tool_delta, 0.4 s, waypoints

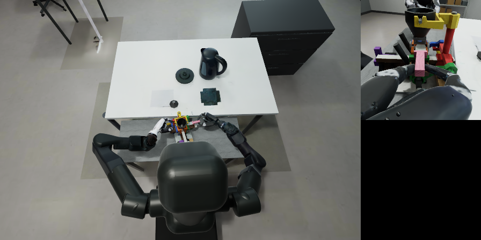R 103 1027 436, -94 25 -22, -24 -5 97, 11, tips 0 103 165, -2 139 179, -10 98 117, -31 99 119, -48 100 120. L -66 995 397, 83 55 7, -13 6 99, 37, tips -7 109 158, -6 170 168, 8 110 110, 33 113 109, 41 114 111. Camera 1092, -1 92 40, 100 2 0

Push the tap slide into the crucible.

R501499512499501501489t500499500i500500500 L502499500500501499506t500500500i500500500
